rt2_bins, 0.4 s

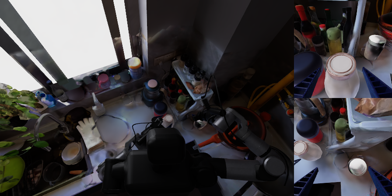R 349 -309 311, 57 17 -81, 30 -95 1, 103. L 359 -101 177, 63 -73 -26, -76 -65 0, 87. Camera -88 41 1352, 48 0 -88, -5 -100 -2

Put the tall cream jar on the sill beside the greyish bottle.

0 128 128 128 128 128 128 0 136 119 124 128 128 128 47
